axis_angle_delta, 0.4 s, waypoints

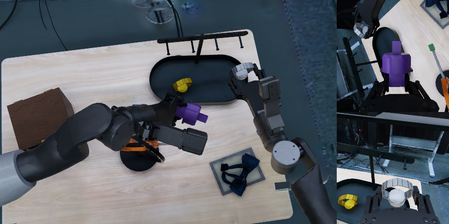R 497 -250 177, 96 13 -24, 15 -99 8, 56. L 392 -64 255, 30 -56 -77, -72 40 -57, 26. Camera 120 -1 1121, 30 -4 -95, -13 -99 0

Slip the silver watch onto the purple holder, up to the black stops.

right position: -9.3 3.2 4.1; rotation: -0.44 -0.27 0.86 28.1; gripper: 1.5
left position: 0.0 0.0 0.0; rotation: -0.09 -0.99 0.13 0.1; gripper: 0.0
